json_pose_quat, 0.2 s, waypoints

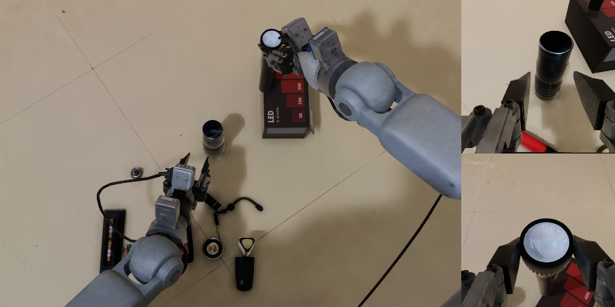R 637 -170 348, 68 40 -62, 50 -86 0, 47. L 460 6 170, 79 -32 -53, -34 -94 7, 40. Camera 97 -21 1460, 27 -3 -96, -12 -99 0
{"right": {"position": [0.637, -0.170, 0.348], "rotation": [0.115, -0.869, -0.234, -0.420], "gripper": 0.047}, "left": {"position": [0.460, 0.006, 0.170], "rotation": [0.113, 0.863, -0.133, 0.474], "gripper": 0.040}}

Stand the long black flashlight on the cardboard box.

{"right": {"position": [0.652, -0.183, 0.351], "rotation": [0.114, -0.868, -0.233, -0.423], "gripper": 0.003}, "left": {"position": [0.436, 0.029, 0.158], "rotation": [0.097, 0.881, -0.111, 0.449]}}
